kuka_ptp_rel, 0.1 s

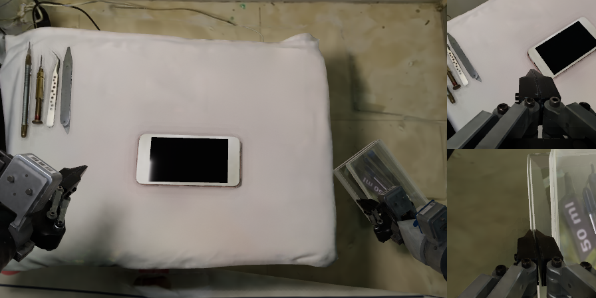R joints -71 69 37 60 -18 -8 -44, 351 -355 -204, 41 28 -87, 57 -82 0, 3. L joints -2 -18 76 -131 -80 20 -32, 373 125 151, 53 -37 -76, -58 -82 0, 0. Camera 301 -2 701, 17 -8 -98, -2 -100 8

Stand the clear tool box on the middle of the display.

R: PTP_REL {A1 -2.12, A2 -0.80, A3 1.02, A4 5.38, A5 0.52, A6 -3.23, A7 -1.54}
R: GRIP(0.0)
